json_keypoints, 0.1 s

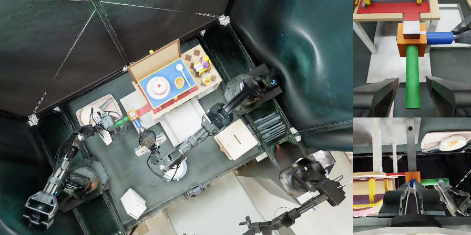R 71 90 201, 93 5 -37, -3 100 5, 5. L 149 170 200, 1 -70 -71, -100 -1 -1, 35. Camera -109 9 1459, 12 -7 -99, -48 -88 0
{"right": {"points": [-40.0, 84.0, 245.3, 71.6, 77.2, 200.0, 70.8, 102.5, 201.3]}, "left": {"points": [147.3, 254.3, 286.1, 121.2, 169.8, 200.3, 176.7, 170.5, 200.6]}}

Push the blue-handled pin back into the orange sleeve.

{"right": {"points": [-62.4, 75.4, 262.3, 47.8, 69.8, 213.8, 46.4, 93.9, 213.6]}, "left": {"points": [147.2, 254.3, 307.3, 120.8, 169.7, 221.7, 177.2, 170.6, 222.0]}}
